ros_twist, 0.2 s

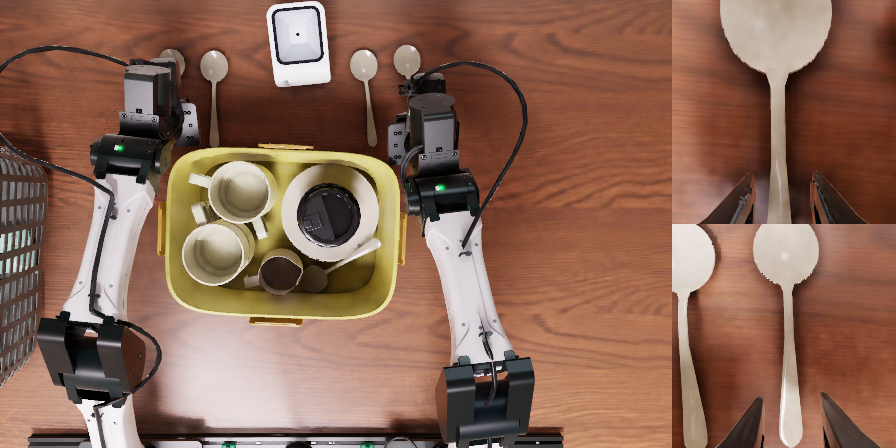R 558 -186 54, 49 4 -87, 7 -100 -1, 26. L 569 197 16, 33 2 -94, 4 -100 -1, 26. Camera 458 -52 1018, -7 -1 -100, 1 -100 1

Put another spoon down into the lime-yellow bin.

right_twist: {linear: {x: 0.001, y: 0.003, z: 0.004}, angular: {x: 0.03, y: -0.01, z: 0.00}}
right_gripper: {position: 0.027}
left_twist: {linear: {x: 0.000, y: 0.000, z: 0.000}, angular: {x: 0.00, y: 0.00, z: 0.00}}
left_gripper: {position: 0.027}
